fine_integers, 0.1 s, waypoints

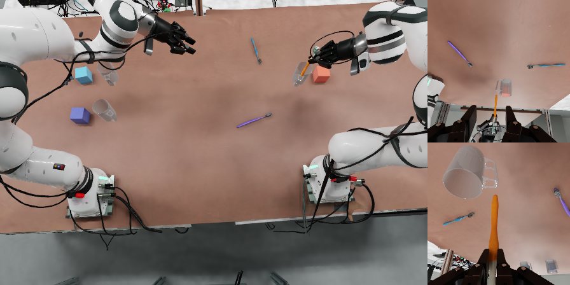R 442 -469 239, 25 67 -70, -94 33 -2, 13. L 468 39 325, -3 -77 -63, 100 -1 -4, 42. Camera -206 -13 1103, 32 -1 -95, -6 -100 0
44235,-46910,23929,-14052,19707,5729,1345,46767,3947,32456,16952,17109,-8424,4231

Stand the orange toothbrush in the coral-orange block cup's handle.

45269,-47378,23693,-14273,19366,5479,4,46993,3696,32352,16981,17106,-8453,4230
